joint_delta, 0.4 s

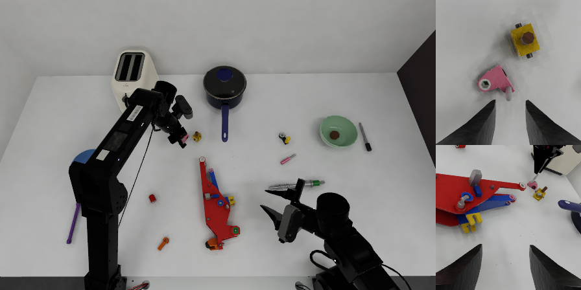R joints 20 41 26 -14 -30 -51, 222 -130 128, 51 74 -44, 82 -28 49, 42. L joints -16 130 120 -67 10 42, 464 137 61, 12 -23 -97, -86 -51 1, 23. Camera 56 -1 805, 44 1 -90, 0 -100 -1

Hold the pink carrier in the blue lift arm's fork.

R500500500500500500501 L494508484529493493499
